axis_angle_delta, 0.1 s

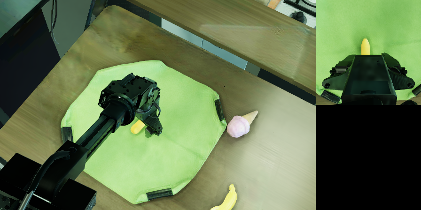R 339 53 32, 2 4 -100, -16 -99 -5, 45. Camera 105 -140 756, 36 23 -91, 55 -84 0

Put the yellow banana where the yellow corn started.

position: -0.3 -3.4 2.3; rotation: -0.06 -0.70 -0.71 1.4; gripper: 4.6
